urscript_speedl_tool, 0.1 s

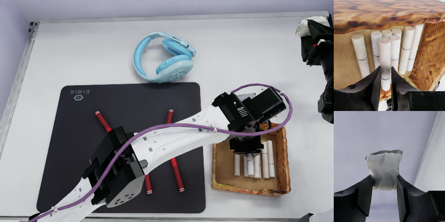R 351 521 489, 6 6 100, -1 100 -6, 37. L 198 693 216, 37 92 13, 93 -36 -9, 14. Camera 737, -4 89 45, 100 4 0

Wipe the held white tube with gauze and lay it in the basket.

speedl(in_tool([0.000, 0.000, 0.000, 0.00, 0.00, 0.00]), a=5) # right
rq_move(255) # right
speedl(in_tool([0.001, 0.003, -0.005, 0.00, 0.00, 0.00]), a=5) # left
rq_move(255) # left
